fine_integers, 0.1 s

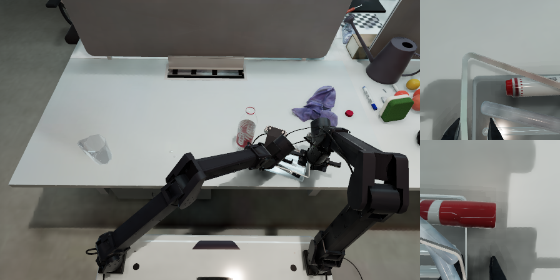R 320 -346 16, 14 -9 -99, -34 -94 4, 20. L 385 -207 15, 64 -24 -73, -37 -93 -2, 21. Camera -123 20 841, 56 0 -83, 1 -100 1
32038,-34586,1561,30205,-5268,2343,2045,38536,-20651,1533,27622,-5386,10932,2063

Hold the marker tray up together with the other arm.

31717,-34196,5322,30459,-5342,2295,3555,38099,-20002,5152,27655,-5287,11042,3648
